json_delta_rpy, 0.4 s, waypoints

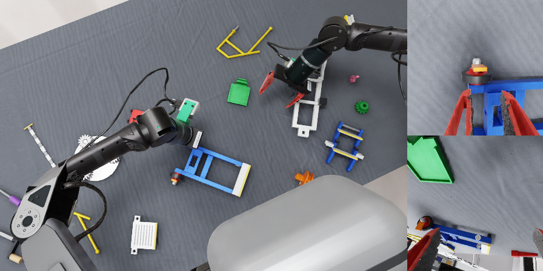R 406 -257 92, -15 53 -84, -73 -63 -26, 85. L 412 18 95, 3 -29 -96, -74 -65 17, 22. Camera 217 68 923, 21 -10 -97, -44 -90 0

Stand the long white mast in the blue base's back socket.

{"right": {"position": {"x": 7.9, "y": -56.8, "z": 3.4}, "rotation": {"roll": -6.3, "pitch": 3.0, "yaw": 4.4}, "grip": 1.00}, "left": {"position": {"x": 1.6, "y": 21.1, "z": 9.3}, "rotation": {"roll": -5.1, "pitch": 7.3, "yaw": -0.3}, "grip": 0.42}}
